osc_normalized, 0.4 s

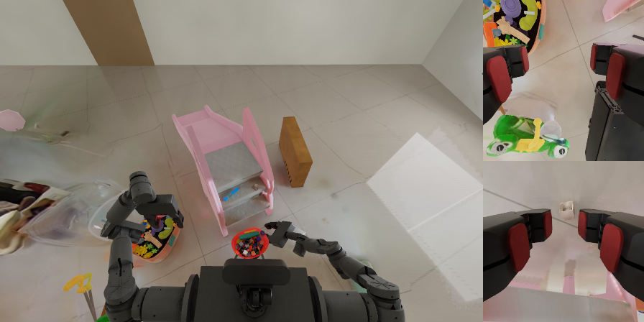R 552 -123 27, 41 44 -80, -80 60 -8, 53. L 384 441 520, 1 2 -100, 1 -100 -2, 106. Camera -65 25 1623, 63 2 -77, 2 -100 -1

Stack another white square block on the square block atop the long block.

[-0.001, 0.004, 0.006, 0.000, 0.000, 0.000, -0.19, 0.000, 0.000, 0.000, 0.000, 0.000, 0.000, -1.00]
